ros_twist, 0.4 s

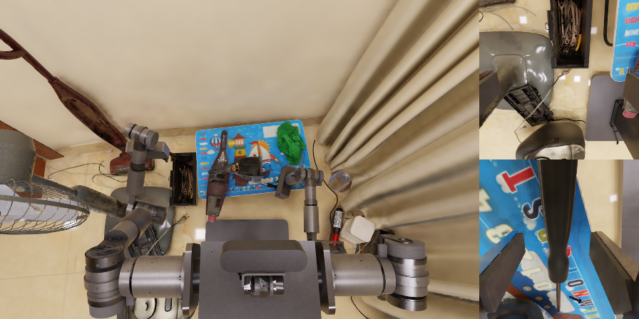R 383 -154 31, 6 20 -98, -96 28 -1, 41. L 451 409 269, -2 -1 -100, -1 -100 1, 80. Camera 56 42 1448, 32 0 -95, -1 -100 0

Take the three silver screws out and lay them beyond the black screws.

right_twist: {linear: {x: -0.001, y: 0.000, z: -0.028}, angular: {x: 0.00, y: 0.00, z: 0.00}}
right_gripper: {position: 0.040}
left_twist: {linear: {x: 0.000, y: 0.000, z: 0.000}, angular: {x: 0.00, y: 0.00, z: 0.00}}
left_gripper: {position: 0.080}
